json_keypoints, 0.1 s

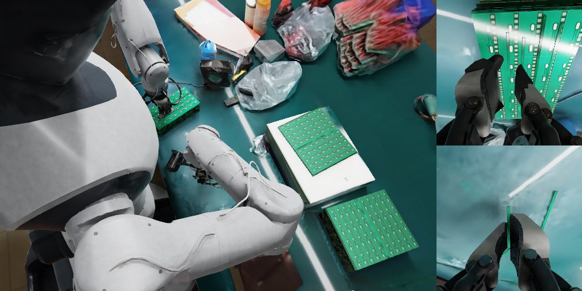R 240 2 21, -1 -1 -100, 75 66 -1, 2. L 213 271 101, 0 1 -100, -16 99 1, 10. Camera 105 -336 968, 22 40 -89, 88 -48 0
{"right": {"points": [241.0, 2.5, 140.8, 232.2, -5.4, 20.9, 248.3, 9.0, 20.7]}, "left": {"points": [212.3, 269.9, 221.4, 210.2, 286.3, 101.6, 215.2, 256.3, 101.2]}}

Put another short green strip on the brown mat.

{"right": {"points": [243.8, 3.9, 155.5, 236.5, -2.8, 35.5, 251.5, 10.4, 35.5]}, "left": {"points": [212.9, 269.0, 238.3, 210.7, 285.2, 118.4, 215.8, 255.0, 118.2]}}
